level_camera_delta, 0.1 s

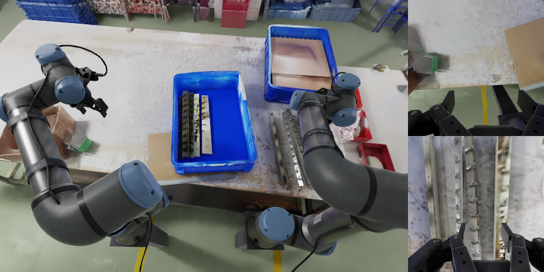R 520 901 562, 0 100 -1, 100 0 4, 51. L -468 739 532, 0 100 0, 98 0 -19, 87. Camera 1085, -1 87 50, 100 1 0

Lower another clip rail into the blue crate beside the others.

R555532488500500500499 L500500500500500500500
